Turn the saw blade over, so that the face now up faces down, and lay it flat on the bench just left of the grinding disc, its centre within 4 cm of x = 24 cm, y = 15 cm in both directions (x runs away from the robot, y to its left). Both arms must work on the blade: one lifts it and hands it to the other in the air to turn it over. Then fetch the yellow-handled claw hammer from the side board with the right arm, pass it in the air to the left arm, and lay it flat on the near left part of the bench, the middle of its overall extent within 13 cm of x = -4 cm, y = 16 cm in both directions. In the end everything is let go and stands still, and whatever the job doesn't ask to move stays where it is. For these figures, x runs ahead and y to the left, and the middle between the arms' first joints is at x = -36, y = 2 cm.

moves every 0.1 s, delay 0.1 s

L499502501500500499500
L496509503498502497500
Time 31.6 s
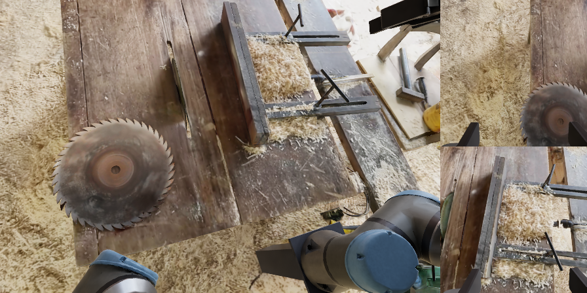C566 R586577340485587546595501530088 L415578287487588546595499530088

L491519507496504493500
L487531510494506489500
L484539513493508485500
L483548515492509482500
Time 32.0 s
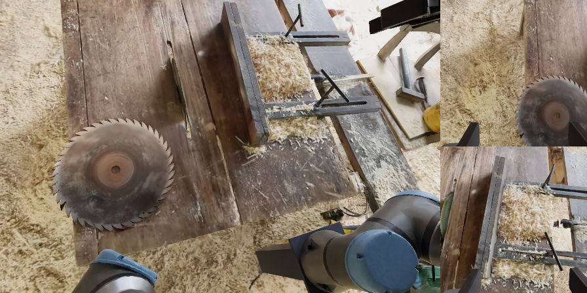C566 R586577340485587546595501530088 L411588290500591541596489524088

L483556516491511479500
L485563515491511476500
L487568514492512474500
L490571512493512471500
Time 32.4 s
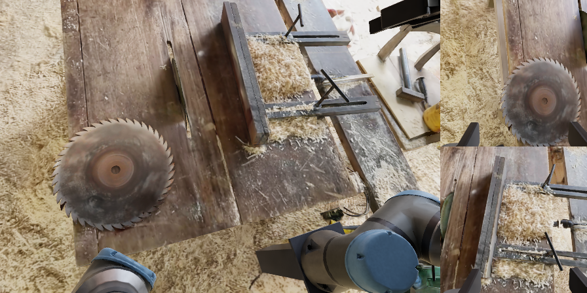C566 R586577340485587546595501530088 L405610296532590529592463513088

L494574510495512470500
L498575508496511468500
L502575506497509468500
L506572504498508467500
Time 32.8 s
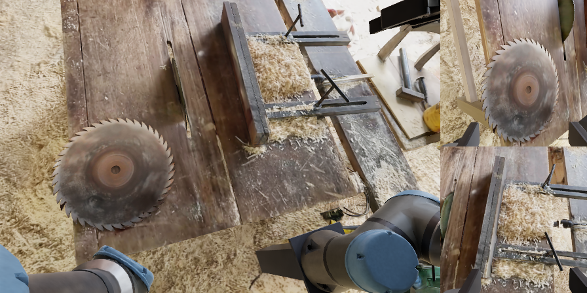C566 R586577340485587546595501530088 L405640299571568516569427504088

L510569502499506468500
L513565500500504468500
L515561499500502470500
L516555498501501471500
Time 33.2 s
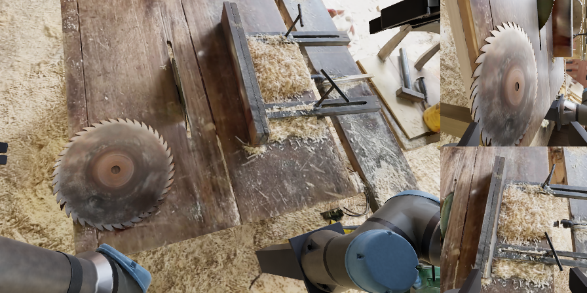C566 R586577340485587546595501530088 L409663299593536512536407501088

L517549497501499474500
L516543497501498477500
L515536497500498481500
L512529497500498484500
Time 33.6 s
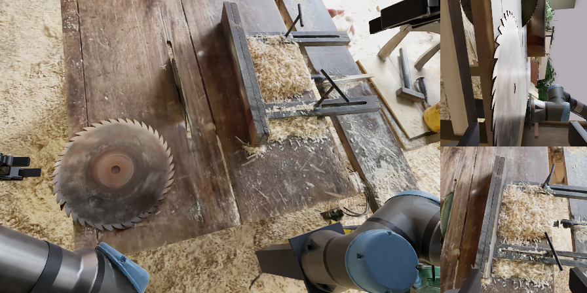C566 R586577340485587546595501530088 L415677298599511513511401500088

L510521497500498488500
L506513499500499493500
L502506500
hold
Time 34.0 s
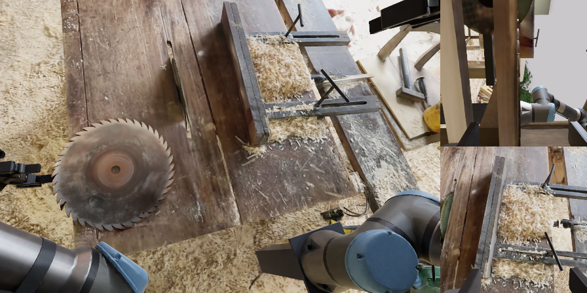C566 R586577340485587546595501530088 L417683297599500515500400500088

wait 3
R498501501
R494503503500496499500
R486507506500492497500
R478512510499487495500
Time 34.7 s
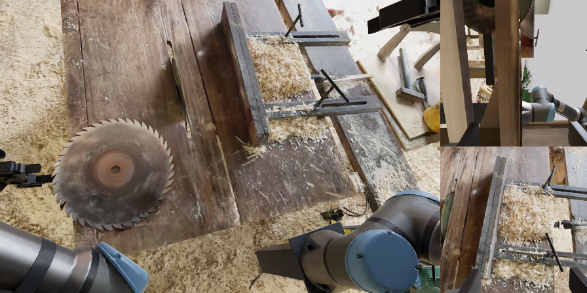C566 R583578341484588546594499535088 L417683297599500515500400500088

R469516512499484493500
R463520514499480492500
R455523514500476491500
R450529514500473490500
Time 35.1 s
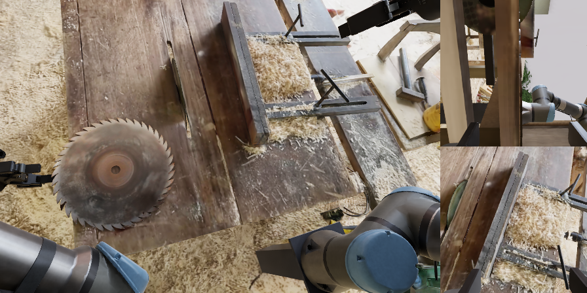C566 R571584345482589541584492554088 L417683297599500515500400500088

R443533511500469489500
R439537509500467489500
R435541505500464488500
R432545502500463488500
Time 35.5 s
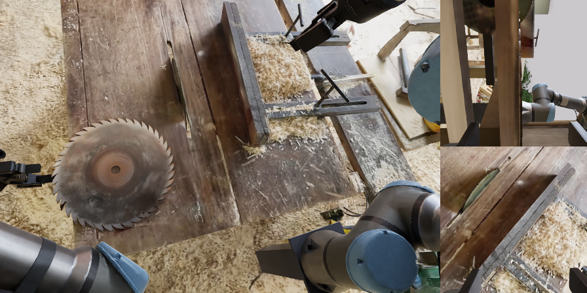C566 R547599349479592533548481585088 L417683297599500515500400500088

R430549496500461488500
R430552491500460488500
R430555485500459488500
R431558481501458489500
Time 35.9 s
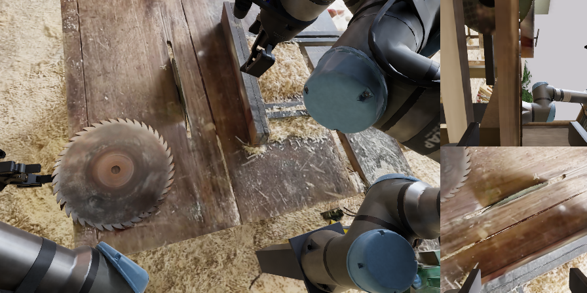C566 R525615346479595524504477597088 L417683297599500515500400500088

R434560476500458490500
R438561471500458490500
R442560466500458490500
R446560463501459491500
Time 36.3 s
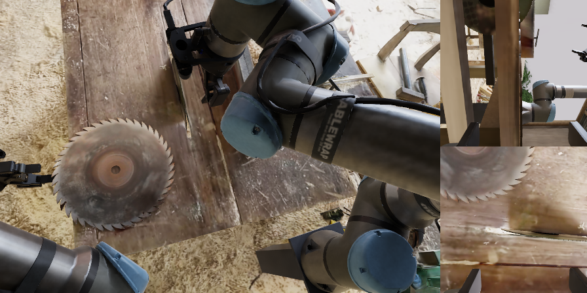C566 R499639335482598513446480582088 L417683297599500515500400500088

R452560461500460492500
R457559459500462492500
R463556459500464492500
R468552459500466493500
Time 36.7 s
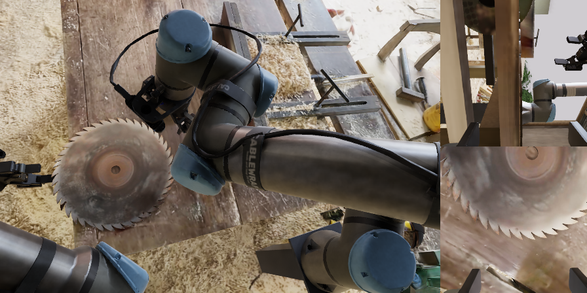C566 R486657322487599506416485552088 L417683297599500515500400500088

R475548462499469494500
R480544464499472495500
R484539468499475496500
R487533473500479496500
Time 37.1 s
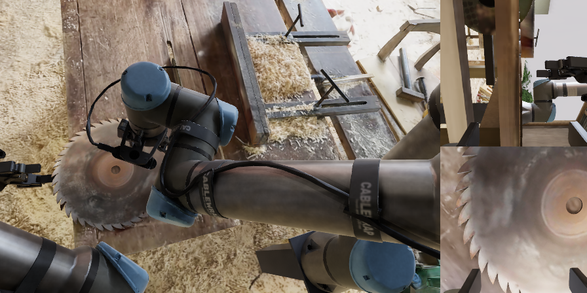C566 R478673309492600502402492519088 L417683297599500515500400500088

R491527478499483497500
R494520483500488498500
R496512490499492499500
R499506495500497499500
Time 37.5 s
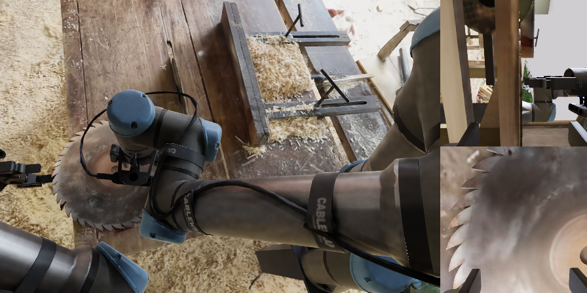C566 R475681302495600500400495501088 L417683297599500515500400500088

R500502499
hold
hold
hold
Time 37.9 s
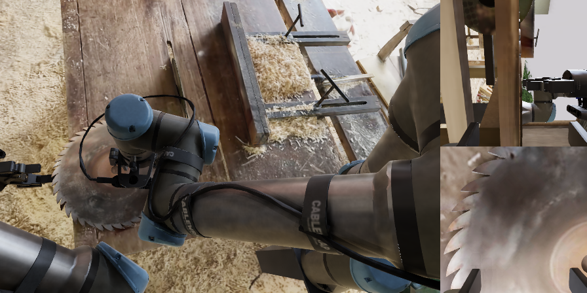C566 R475681302495600500400495501088 L417683297599500515500400500088

R505502500 L502500500
R509502499 L503499500
R513503499 L504499500
R512501499 L504499500
R513502500 L504499500
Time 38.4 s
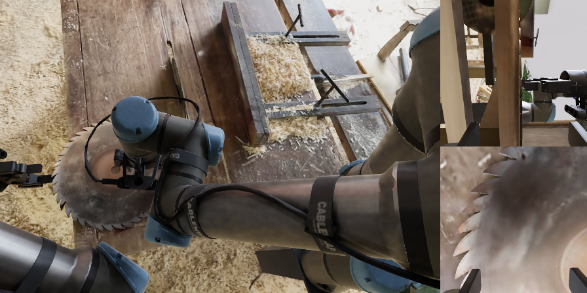C566 R479682302495600500400495501088 L418683297599500514500400501088

R513501500 L504499500
R513502500 L504499500
R513502499 L504500501
R512502499 L504499501
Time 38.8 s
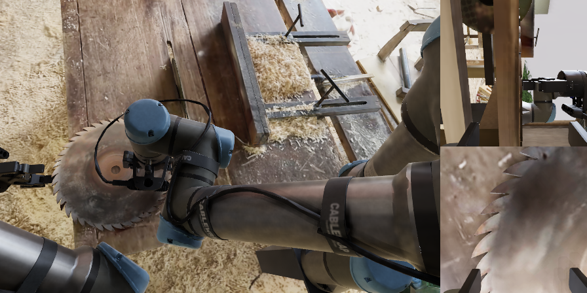C566 R484683301495600500400495501088 L420683297599500514500400501088

R513501499 L504499501
R508503500 L505499500
R505504501 L504500500
R499504501 L504499500
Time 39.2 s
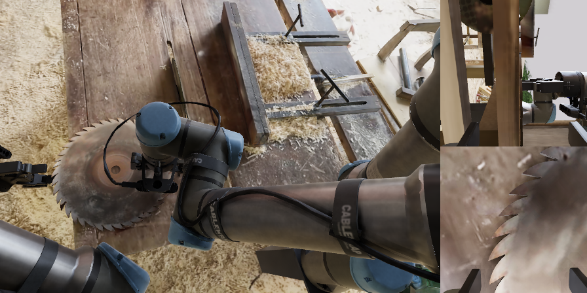C566 R487684301495600500400495501088 L421683297599500514500400501088

R499504500 L504499500
R496502500 L504499500
R493501500 L504499500
R489500501 L504499500
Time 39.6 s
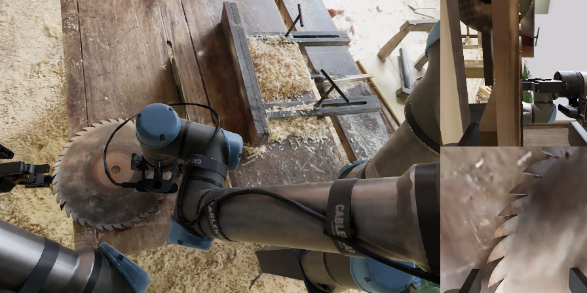C566 R485685301495600500400495501088 L423682297599500514500400501088

R486500500 L504499500
R484500500 L503499500
R484500500
R492495501
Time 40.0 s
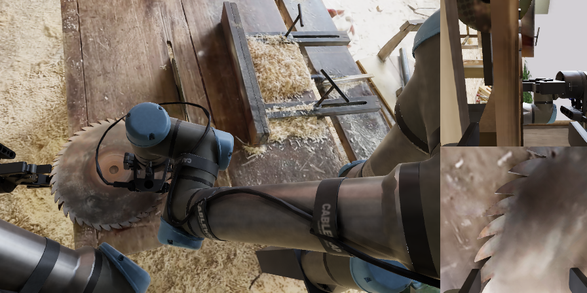C566 R481685301495600500400495501088 L424682297599500514500400501088

R500500500 L500500500
R500500500
R506503499
R503499499
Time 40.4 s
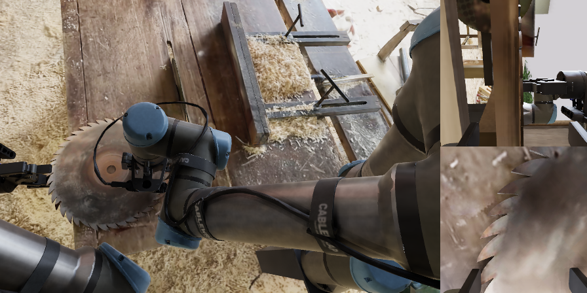C566 R482685301495600500400495501088 L424682297599500514500400500088

R501494500
R502489500
R504485500
R504485500
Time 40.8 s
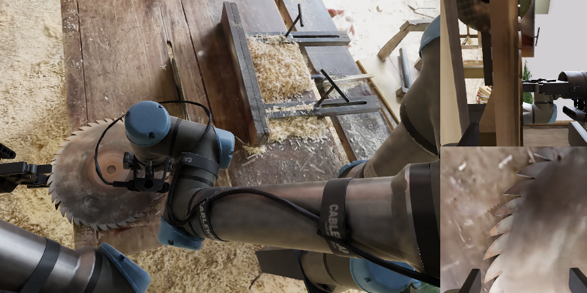C566 R483682301495600500400495501088 L424682297599500514500400500088

R503484501
R503485501
R502490501
R500495500
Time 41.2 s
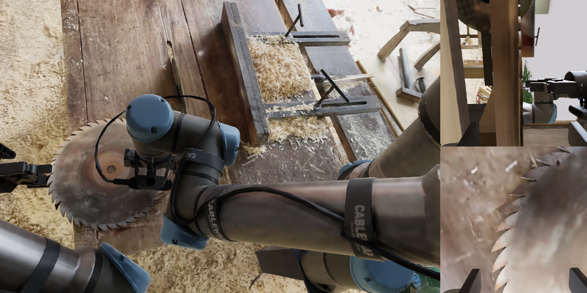C566 R484677301495600500400495501088 L424682297599500514500400500088

hold
hold
hold
R502496502500500502500 L500500500500500500460
R503493505500500504500 L501500500500500499460
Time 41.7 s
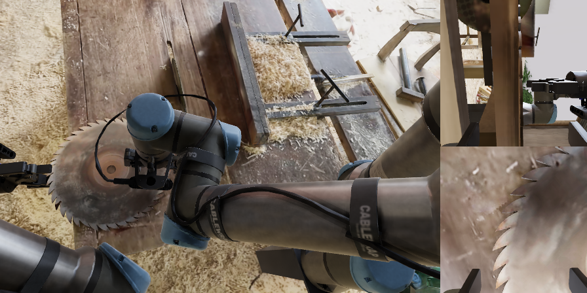C566 R484677301494600500400494501088 L424682297599500514500400500079

R505491506500501506500 L501499501500500499460
R505491506500501506500 L502499501500500499460
R506492506500501506500 L501500501500500500460
R506492506501500506500 L501500500500500500460
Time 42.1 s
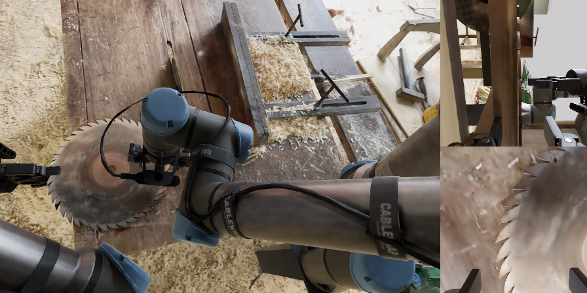C566 R486674304487599500401487502088 L424682297599499515499400500024

R506492506501500506500 L501500500500500500469
R506491506500500506500 L501500500500500500483
R506491507500501506500 L501500500500500500494
R506492506500501506500
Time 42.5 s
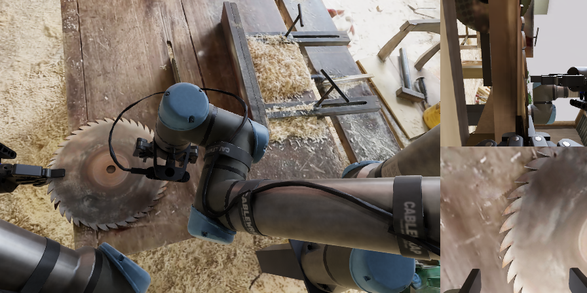C566 R488671306480598501402480502088 L424682297599499515499400501004

R506492506501501506500
R506492506500500506500
R506491506500500506500
R505491506500500506500
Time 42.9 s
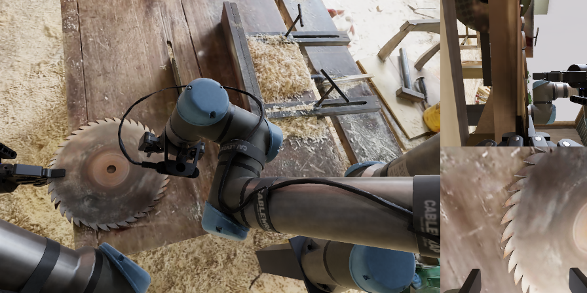C566 R490667308472596501404472503088 L424682297599500515499400500004

R505492506500501506495 L500494500
R506492506500501506495 L500489500
R506492506500501506494 L500484500
R506491506501500506500 L500484500
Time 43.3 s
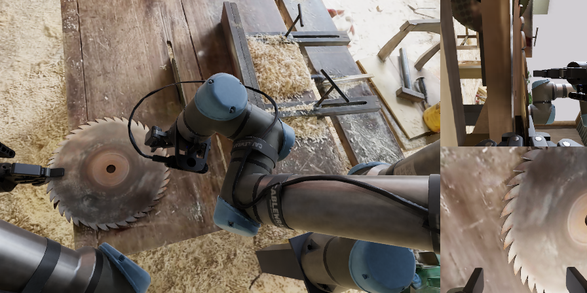C566 R492664310465594502406465504082 L424679297599500515500400500004

R506492506501500506500 L500483501
R506492506500500506500 L500484502
R506492506500501506500 L501484505500501499497
R505491506500501506500 L501486507
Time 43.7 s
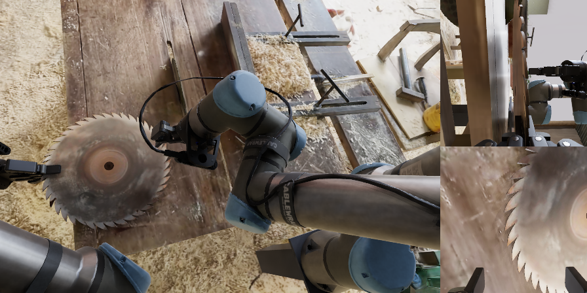C566 R494661312458591502409458504082 L425673298599499514499400500004

R506491506501501506500 L501487510500503499497
R506491506500500506500 L500489511500503499497
R506492506500500506500 L500490513500504499497
R506492506500500506500 L501492513500503498497
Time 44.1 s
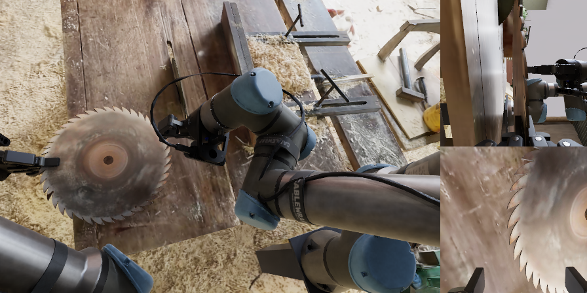C566 R496658314451587503413451504082 L425669302599499510499400500004

R506492506500501506500 L502493514500504498497
R506491506500501506500 L502494514500504498497
R505491506500501506500 L501494514500504498497
R506492506501500506500 L501494514500503498497
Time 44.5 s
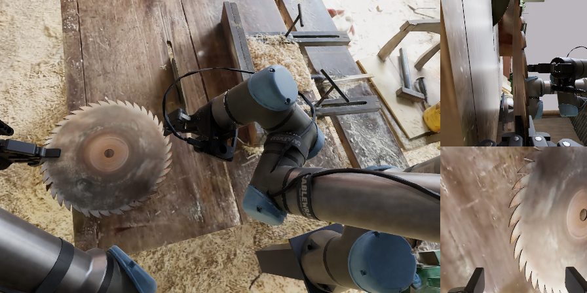C566 R497656316446584504416446505082 L425667307600497506497400500004

R506492506501500506500 L501495515500503498497
R506491506501501506500 L501495515499504499497
R505490505500501506495 L501495514499504498497
R505491505500501506495 L501494514499504498497
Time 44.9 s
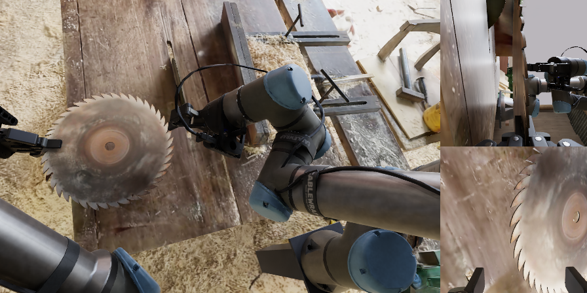C566 R499652319439579505421439505079 L426665313600495501495400501004

R504491505500501506495 L502495514500504498497
R504491506501501507500 L501495515500504499497
R504491506501501507500 L501495514500504498497
R504491506501501507500 L501494514500504498497
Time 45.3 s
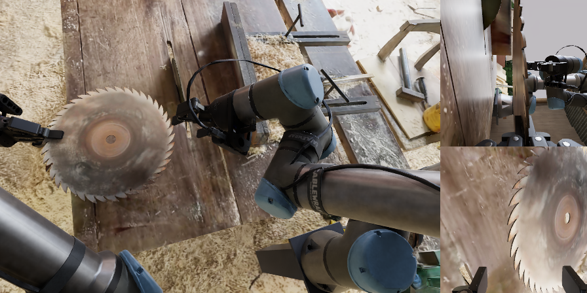C566 R500649321433574506426433505077 L426663317600494497494400501004

R503490505500501507500 L501494514500504498497
R503490504500501507500 L501494514500504498497
R503490504500501507500 L501495513499503498497
R502491504501501507500 L502495514499504498497
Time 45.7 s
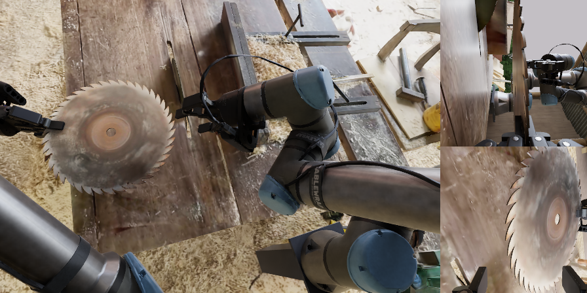C566 R501644322426567508433426506077 L426661323599492491492400501004

R501490505501502508495 L501495514499504498497
R500490504501502508495 L501495515500504498497
R500489504500502508494 L501495513500503498497
R499490503501502507500 L502495514500503499497
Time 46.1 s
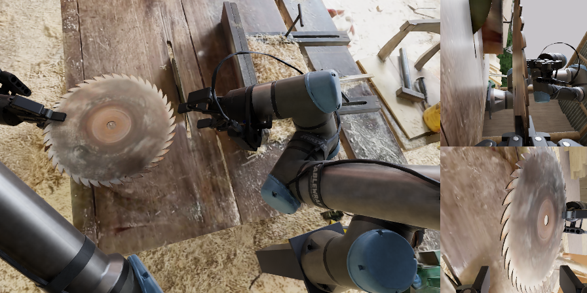C566 R501641324421560510440420506072 L427659328599490487490400501004

R499490503501502508500 L501494514499504498497
R498490503501502508500 L501494514500504498497
R497490503501502508500 L501494513500504498497
R496490502501502507500 L501493513500503498497
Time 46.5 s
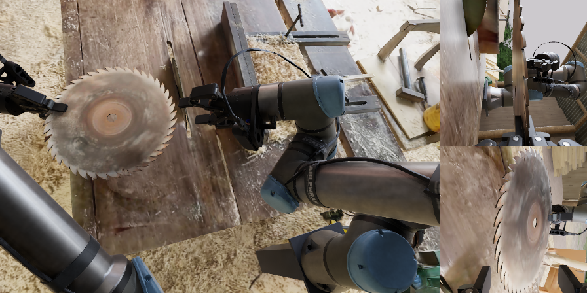C566 R500636325415551513450414506070 L427657333598488482489401502004

R496490501501502507500 L501492513499503497497
R496490501501502507500 L501491512499503496497
R495490501501502507495 L502490511499503496497
R495490501501502507495 L502488509499502496497
